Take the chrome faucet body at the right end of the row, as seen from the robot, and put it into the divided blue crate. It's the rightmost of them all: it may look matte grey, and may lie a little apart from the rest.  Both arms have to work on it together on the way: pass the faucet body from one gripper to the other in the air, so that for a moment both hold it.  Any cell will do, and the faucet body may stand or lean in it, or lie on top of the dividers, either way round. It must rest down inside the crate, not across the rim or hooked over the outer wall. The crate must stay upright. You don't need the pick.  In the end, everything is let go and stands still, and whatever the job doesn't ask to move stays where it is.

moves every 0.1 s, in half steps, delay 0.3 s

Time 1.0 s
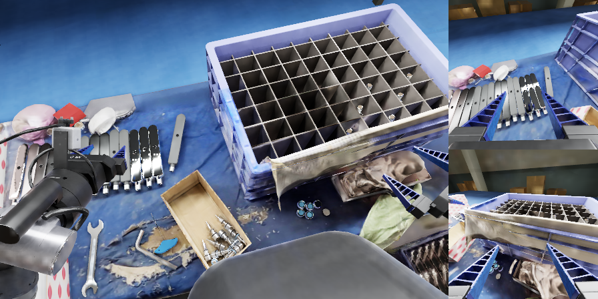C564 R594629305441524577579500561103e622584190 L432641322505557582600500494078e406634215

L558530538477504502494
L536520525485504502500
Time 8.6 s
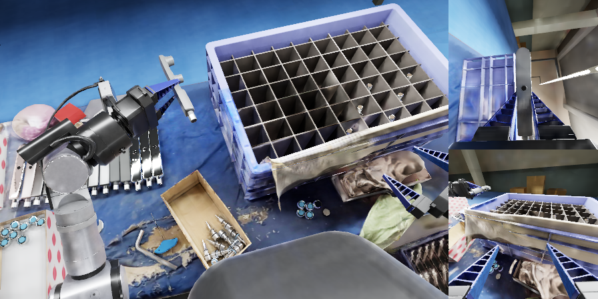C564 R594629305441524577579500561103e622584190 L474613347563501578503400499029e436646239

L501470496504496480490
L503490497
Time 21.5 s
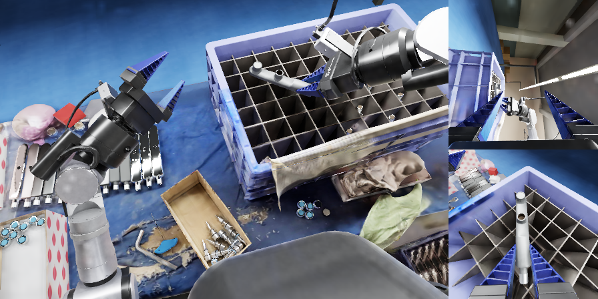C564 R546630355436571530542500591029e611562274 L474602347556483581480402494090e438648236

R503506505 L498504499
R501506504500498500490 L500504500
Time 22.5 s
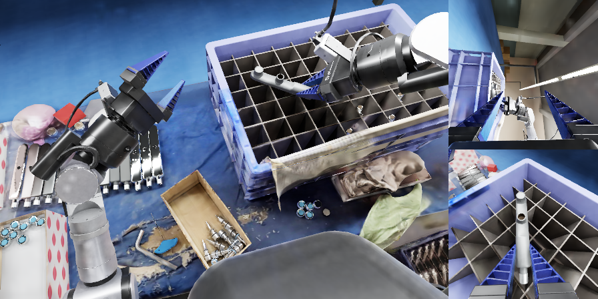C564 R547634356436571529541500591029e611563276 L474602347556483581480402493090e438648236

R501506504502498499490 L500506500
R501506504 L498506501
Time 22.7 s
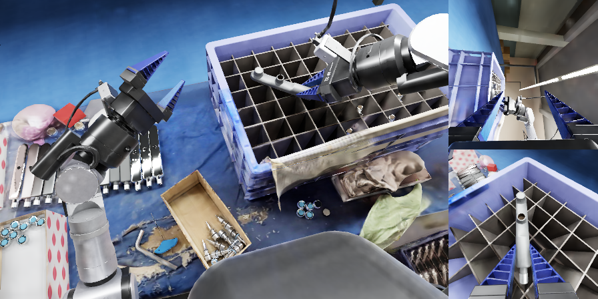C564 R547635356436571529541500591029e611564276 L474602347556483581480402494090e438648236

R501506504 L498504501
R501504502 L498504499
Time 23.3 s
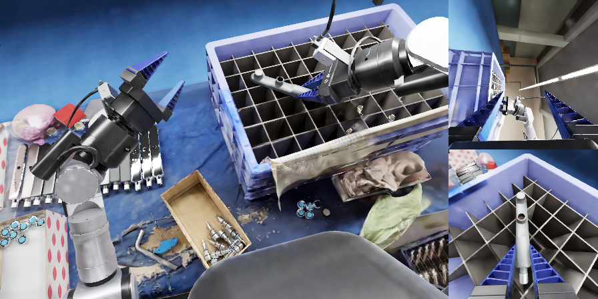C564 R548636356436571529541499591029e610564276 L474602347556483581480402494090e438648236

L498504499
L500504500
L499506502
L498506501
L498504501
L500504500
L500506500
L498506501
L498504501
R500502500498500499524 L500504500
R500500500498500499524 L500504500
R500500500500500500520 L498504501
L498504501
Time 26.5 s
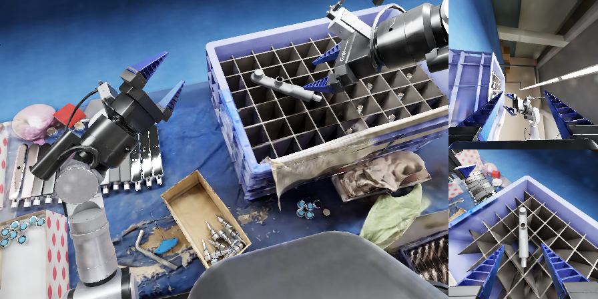C564 R549618355436571528540500592080e611560273 L474602347556483581480402494090e438648236

L500506500
L498506501
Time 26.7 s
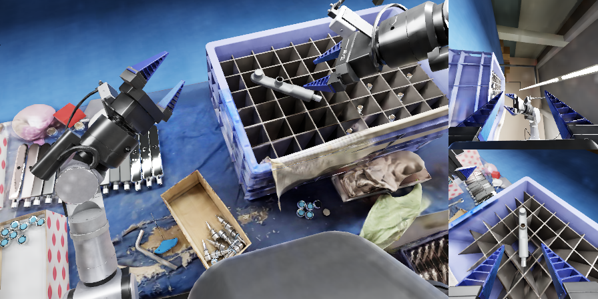C564 R549618355436571528540500591080e611560273 L474602347556483581480402493090e438648236

L498504501
L499504502
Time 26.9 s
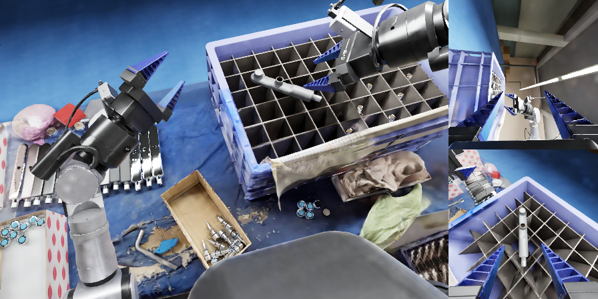C564 R549618355436571528540500592080e611560273 L474602347556483581480402494090e438648236

L500504500
L498504501
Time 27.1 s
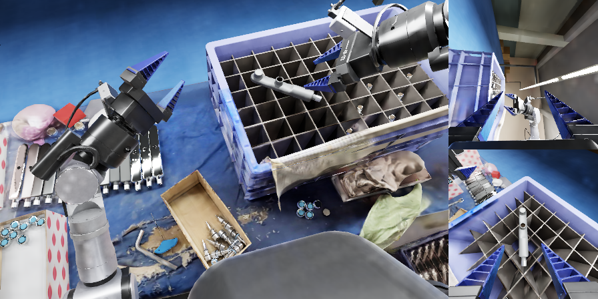C564 R549618355436571528540500592080e611560273 L474602347556483581480402494090e438648236

L498506501
L500506500
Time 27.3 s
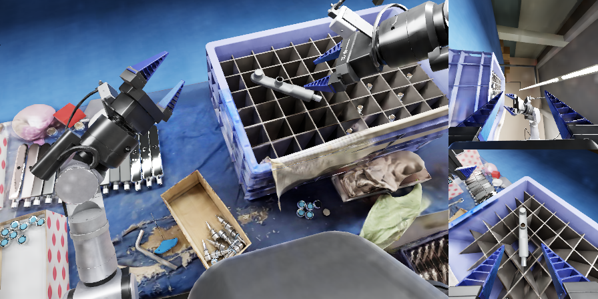C564 R549618355436571528540500592080e611560273 L474602347556483581480402494090e438648236

L500506500
L498506501
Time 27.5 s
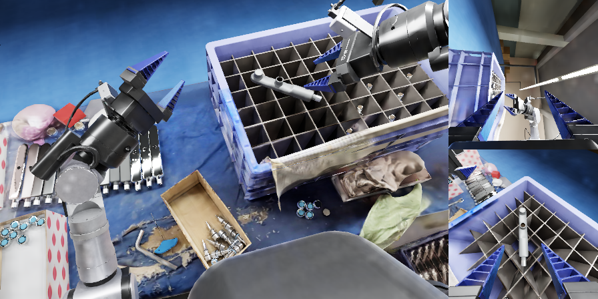C564 R549618355436571528540500592080e611560273 L474602347556483581480402494090e438648236

L498504501
L498504501
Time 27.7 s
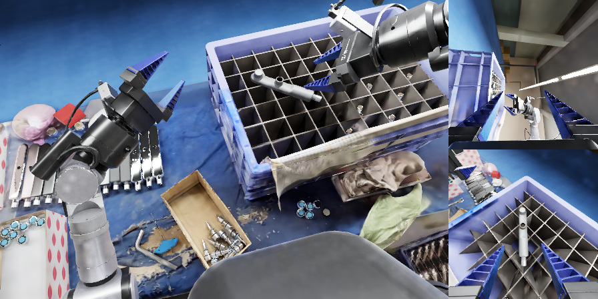C564 R549618355436571528540500592080e611560273 L474602347556483581480402494090e438648236

L500504500
L500504500
L498506501
L498504501
L499504502
L499506502
L498506501
done
